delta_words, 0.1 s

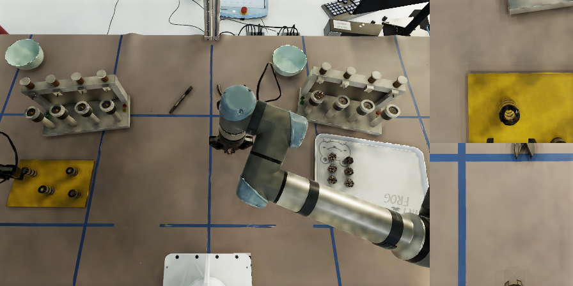R 50 742 259, 1 100 0, 100 -1 -1, 25. L -626 718 162, 0 100 0, 100 0 -2, 39. Camera 802, 0 93 35, 100 0 0

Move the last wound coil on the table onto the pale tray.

R right 77 up 46 near 29 cw 2 close 25 L right 0 tipaway 0 open 1
